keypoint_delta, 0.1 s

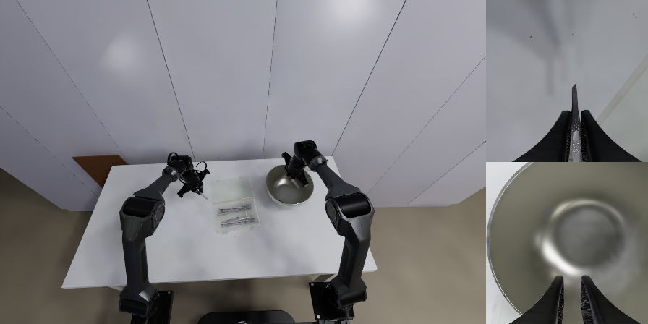R 195 769 533, -5 98 18, 46 18 -87, 13. L -211 838 503, 14 99 -1, 69 -9 72, 6. Camera 913, -1 78 62, 100 1 0

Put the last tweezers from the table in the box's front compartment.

R500500500502501496498499504 L521492479499500495512499501
